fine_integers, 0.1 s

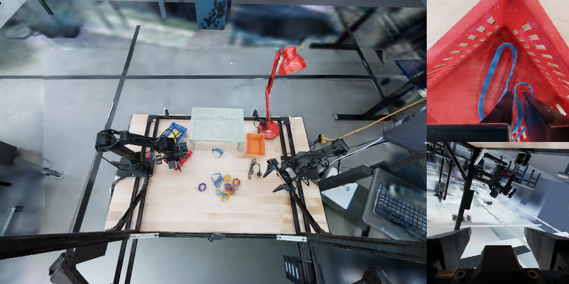R -127 -249 198, -59 81 -2, -76 -56 -32, 79. L 40 269 32, 1 0 -100, -24 97 0, 7. Camera -307 26 1043, 43 0 -90, 1 -100 0
-12740,-24883,19777,-17065,5382,14179,7920,3951,26919,3237,-3823,31105,54,711

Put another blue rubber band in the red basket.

-12740,-24883,19774,-17074,5395,14176,7920,3966,27005,3126,-3848,31104,95,1753
